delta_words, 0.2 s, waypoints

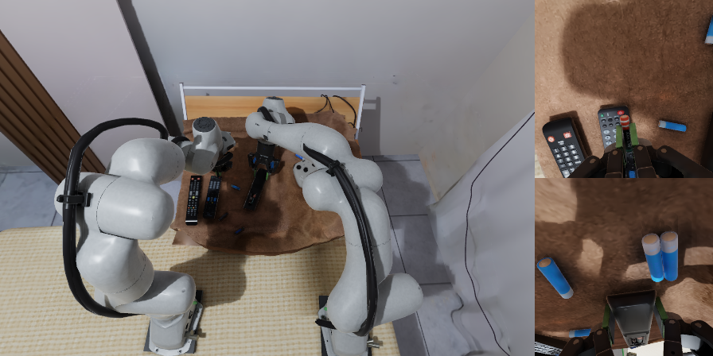R -4 1098 657, -14 86 -48, 96 0 -28, 50. L -182 1044 639, 0 100 10, 100 1 -9, 9. Camera 1112, 2 86 51, 100 -2 0

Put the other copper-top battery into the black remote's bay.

R up 1 tipaway 0 close 40 L right 50 near 38 tipnear 1 cw 2 close 9
